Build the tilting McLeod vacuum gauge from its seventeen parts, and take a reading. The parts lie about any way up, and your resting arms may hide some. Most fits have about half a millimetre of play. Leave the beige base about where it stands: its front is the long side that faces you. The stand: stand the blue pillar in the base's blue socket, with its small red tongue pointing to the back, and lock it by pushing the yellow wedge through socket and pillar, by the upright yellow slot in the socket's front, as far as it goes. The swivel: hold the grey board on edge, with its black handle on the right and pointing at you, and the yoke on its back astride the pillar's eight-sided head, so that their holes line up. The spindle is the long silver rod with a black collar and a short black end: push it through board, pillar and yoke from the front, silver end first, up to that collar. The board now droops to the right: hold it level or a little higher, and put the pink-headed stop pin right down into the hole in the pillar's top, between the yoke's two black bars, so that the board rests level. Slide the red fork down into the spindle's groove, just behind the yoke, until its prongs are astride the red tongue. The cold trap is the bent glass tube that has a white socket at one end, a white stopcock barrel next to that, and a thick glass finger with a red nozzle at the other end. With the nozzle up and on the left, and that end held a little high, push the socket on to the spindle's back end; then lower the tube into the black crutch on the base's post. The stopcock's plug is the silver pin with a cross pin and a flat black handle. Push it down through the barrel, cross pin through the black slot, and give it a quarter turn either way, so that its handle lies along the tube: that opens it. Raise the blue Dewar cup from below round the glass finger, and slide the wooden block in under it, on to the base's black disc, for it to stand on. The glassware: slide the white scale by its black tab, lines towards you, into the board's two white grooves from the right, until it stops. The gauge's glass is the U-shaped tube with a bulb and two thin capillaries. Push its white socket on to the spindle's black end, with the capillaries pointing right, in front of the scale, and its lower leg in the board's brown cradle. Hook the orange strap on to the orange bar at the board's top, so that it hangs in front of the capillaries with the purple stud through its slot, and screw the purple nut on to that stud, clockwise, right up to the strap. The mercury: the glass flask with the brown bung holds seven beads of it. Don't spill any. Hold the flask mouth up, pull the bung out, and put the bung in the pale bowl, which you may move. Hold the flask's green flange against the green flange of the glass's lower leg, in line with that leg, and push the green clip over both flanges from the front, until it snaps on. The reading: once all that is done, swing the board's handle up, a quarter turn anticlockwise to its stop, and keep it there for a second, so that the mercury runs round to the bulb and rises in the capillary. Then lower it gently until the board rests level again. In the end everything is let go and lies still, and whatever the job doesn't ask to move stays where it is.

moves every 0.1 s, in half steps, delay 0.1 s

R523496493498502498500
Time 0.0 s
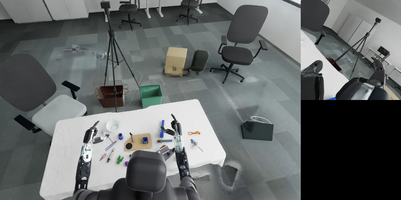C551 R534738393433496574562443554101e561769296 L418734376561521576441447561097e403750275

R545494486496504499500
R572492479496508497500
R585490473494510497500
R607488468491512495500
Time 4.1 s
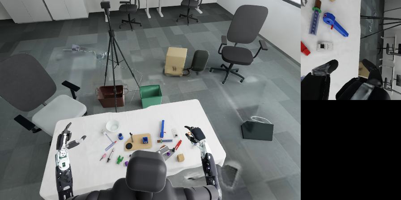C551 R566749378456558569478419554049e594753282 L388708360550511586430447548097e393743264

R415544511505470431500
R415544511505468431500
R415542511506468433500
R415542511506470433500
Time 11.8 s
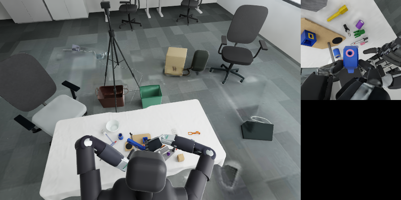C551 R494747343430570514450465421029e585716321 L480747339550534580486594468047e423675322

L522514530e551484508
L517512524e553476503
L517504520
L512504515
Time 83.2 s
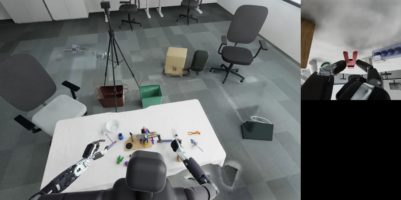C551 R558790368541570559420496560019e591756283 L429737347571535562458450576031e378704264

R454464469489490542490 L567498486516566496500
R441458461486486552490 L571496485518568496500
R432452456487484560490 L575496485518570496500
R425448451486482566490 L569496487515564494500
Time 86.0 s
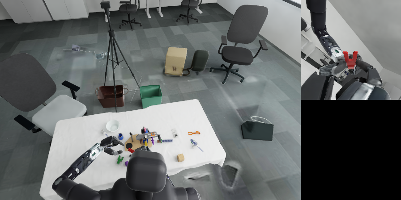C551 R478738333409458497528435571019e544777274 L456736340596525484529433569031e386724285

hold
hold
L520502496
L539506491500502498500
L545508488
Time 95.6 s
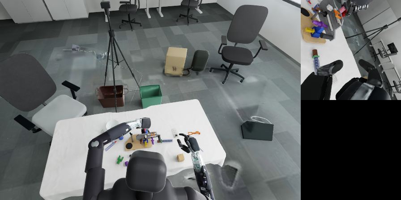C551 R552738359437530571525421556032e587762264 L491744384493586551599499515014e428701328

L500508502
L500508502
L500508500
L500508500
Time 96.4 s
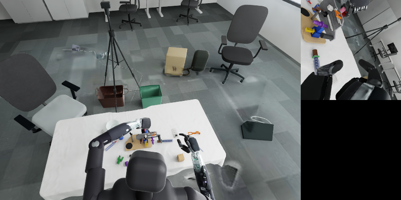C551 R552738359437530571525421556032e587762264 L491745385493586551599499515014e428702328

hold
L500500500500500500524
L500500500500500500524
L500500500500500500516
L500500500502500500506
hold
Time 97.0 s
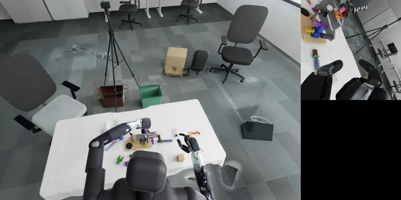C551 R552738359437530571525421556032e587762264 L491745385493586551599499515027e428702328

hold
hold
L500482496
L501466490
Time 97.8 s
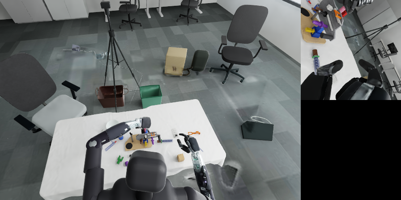C551 R552738359437530571525421556033e587762264 L490737382492585552599499517027e425698328

L448496523522480501500
L435508524526476501500
L413528517527472503500
L402540508529472502500
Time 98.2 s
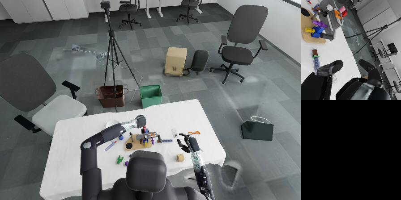C551 R552738359437530571525421556033e587762264 L480736387483575564595495531027e417698325

L390556492527474503500
L384566478522474501500
L387574466518478502500
L388576462518480502500
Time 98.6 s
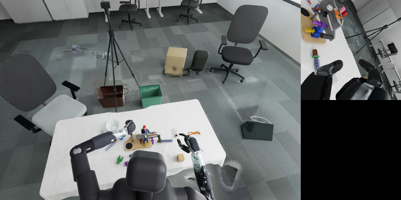C551 R552738359437530571525421556033e587762264 L458747385469561573588488547027e404702317

L392578457516482502500
L393580453514484502500
L397578452512486500500
L397578450512484500500
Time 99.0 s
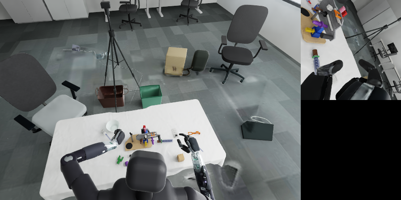C551 R552738359437530571525421556033e587762264 L437762377460550577582482555027e393706307

L410570455510486503500
L418566458508488503500
L434550468508490501500
L444544471506492501500
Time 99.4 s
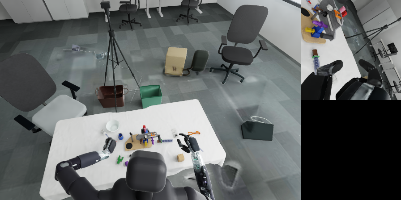C551 R552738359437530571525421556033e587762264 L420776369453543577576477560027e388710299

L470524486
L491510493e497510488
Le497508492
hold
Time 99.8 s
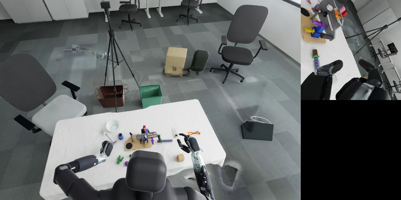C551 R552738359437530571525421556033e587762264 L414780366450541576575476562027e387712296

hold
hold
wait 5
L506508519
L515516538
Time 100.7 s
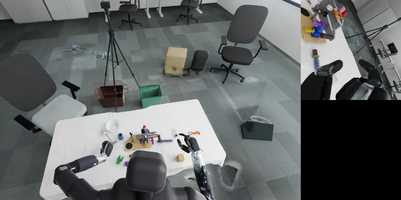C551 R552738359437530571525421556033e587762264 L414780366450542576575476562027e388713297

L523522554
L525526557
L512528549
L499528536
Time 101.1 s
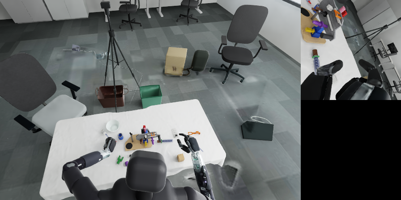C551 R552738359437530571525421556033e587762264 L418785376450542576575476562027e393719302

L489526526
L490522519
L492516513
L493514509
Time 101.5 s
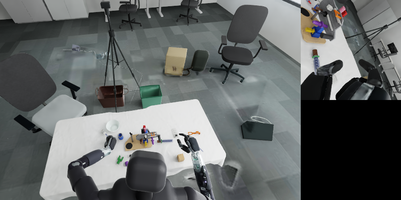C551 R552738359437530571525421556033e587762264 L417790382451541577575476561027e397724304

L495508505500500498469
L496504502500500498469
L496500500500500500490
L498500498500498500495
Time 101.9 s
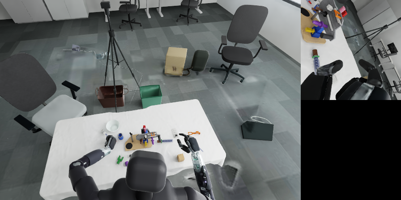C551 R552738359437530571525421556033e587762264 L416791383451542577575475561009e398725304

L498500498500498500495
L498500500500500500495
hold
hold
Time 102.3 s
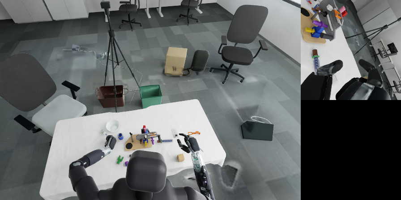C551 R552738359437530571525421556033e587762264 L416791383451542577575475561009e398725304

hold
hold
R476494499496490497492 L498484500
R453488496493480491492 L498466500
R429480493490470485500 L511456491497502492495
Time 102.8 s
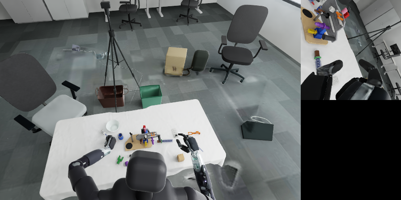C551 R549738359434533568521422559033e588761267 L416789382451542576575476562009e397723304

R412478493486464482500 L520458481494504483495
R392474491483454478500 L532458466490508469495
R378474491483446476500 L538460453487510459495
R370478492483444474500 L549452437482514450495
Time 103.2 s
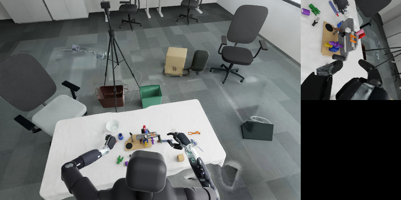C551 R529734357424550541491430570032e590756281 L421781377462555575572467561009e391717300

R366482493481442474500 L557446426479516442495
R362492491481440474500 L562438418478516436495
R360498491481442474500e428446630 L566438413476516435495
R362508491481442474500e414438618 L566440413473516433495
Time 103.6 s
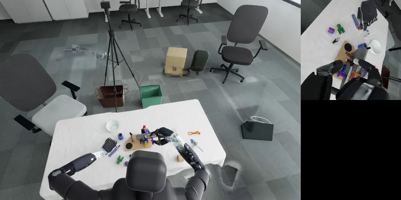C551 R502734355427568499449447568032e581750307 L434770361500575566559447561009e383710289

R368516492482444472500 L568440413473516433495
R378518491483450476500 L561444424476514438495
R390518490483454480500 L558448434479514442495
R412518491486464484500e418428551 L549456460482512450495e497516478
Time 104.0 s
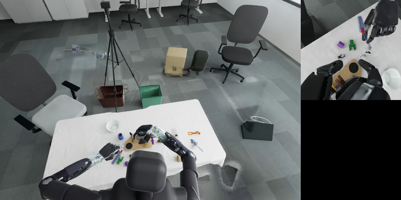C551 R477738353448577463419468548032e561740326 L448758344544576549538435566009e380706280

R429516495490472485500 L542462479484510456495e500526488
R462508501497484490500 L536466500487510459495
R484500498500494496500e489468509 L536468512487510463495
Re507470507 L529472519490508471495
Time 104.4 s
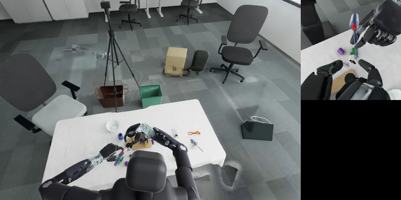C551 R465741352461578450409478536032e548730332 L456750341569563536522435572009e380710278

L524476515493506477495
L513486508498502486495
L506494501
hold
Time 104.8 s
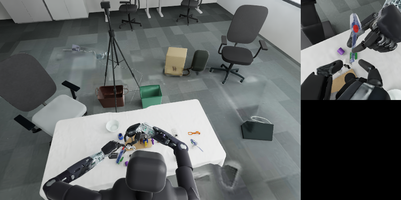C551 R465741352462578451409478536032e549727333 L459747343578555531515435575009e381714280

hold
hold
hold
hold
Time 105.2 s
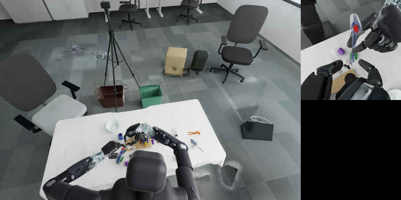C551 R465741352462578450409478535032e549727333 L459747343578554531515435575009e381714280

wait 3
R491514493
R482530484498498500500
R479538476
R481534478e494492503
R486528482e499482504
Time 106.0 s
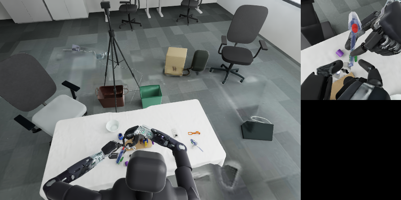C551 R461746349462577449409478535032e547728333 L460747343578554531515435574009e381714280

R492520487
R495514489
R495512491
R495508493500498500471e498488502
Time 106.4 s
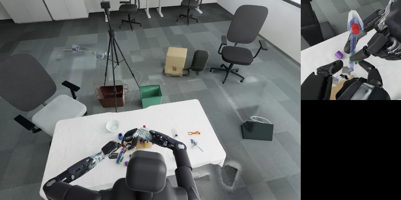C551 R460750347462577450409478535032e547727333 L460747343578554531515435574009e381714280

R498504496500498500471e498486502
R502500500500500498495
R502502500500500498495
R502502500500500500495
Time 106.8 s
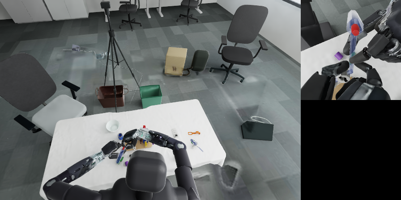C551 R459750346462577449409478535010e547725334 L460746343578554531515435574009e381714280

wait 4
L498502502498500500524
L498502502498500500524
L498502500500500500515
L502500498500502500506
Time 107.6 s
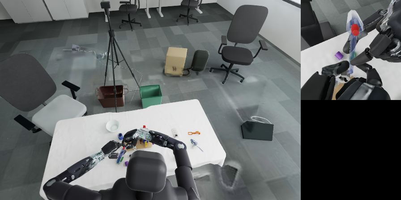C551 R460751347462577449409478535010e547725333 L459747343578554531515435575021e381714280

hold
hold
hold
L485496496
L471492494
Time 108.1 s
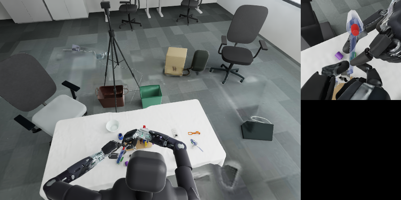C551 R460751346462577449409478535010e547725334 L459747343578554530516435575022e381713280

L453486494500496500500
Re499482504 L442482491500494500500
Re499478504 L436484500497480492500
R500498504 L435486510492466487500
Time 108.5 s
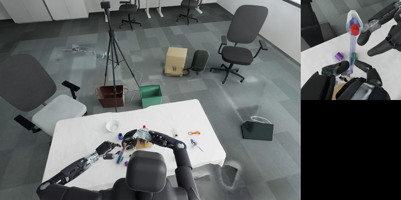C551 R459751346462577449409478534010e547724334 L450743342578552533511435575022e379707275

R485482510504502498495 L430488517490454481500
R470468518507506495495 L426484519489448477500
R455450524513508492495 L426486519489446477500
R451444530517508492495 L426486519489444477500
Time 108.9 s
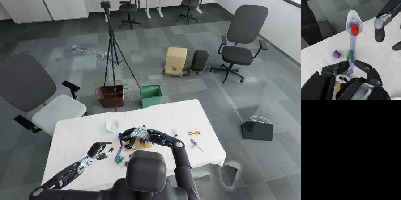C551 R456747349463580453409480536010e543720334 L436740346571543556475442577022e377701268

R461450539521510489495 L434488518489452479500e500500466
R472460548523512487495e455438496 L443490515490458483500e500510468
R490476564530516484495e463440495 L468496506495476489500
R501484576536518481495 L492500499500494498500
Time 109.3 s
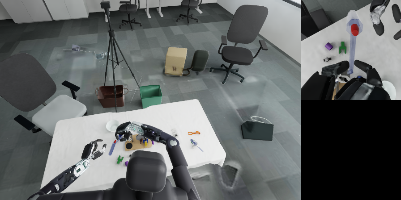C551 R449739358468589468410482541010e534711334 L423737350555539574444452568022e377700262

R515498589540522479495
R522504594541522477495 Le501518490
R533516585536520481495 Le500522488
R539522570531516486495
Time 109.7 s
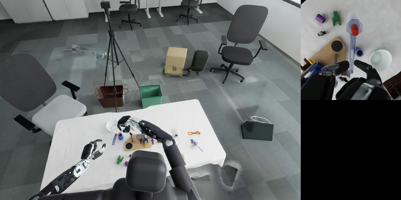C551 R453740375480598497415484549010e529705333 L423737350555539574443452567022e377701261

R553538556523512487495
R563546549519510490495
R555544537515508492495
R546538531511506495495 Le502520488
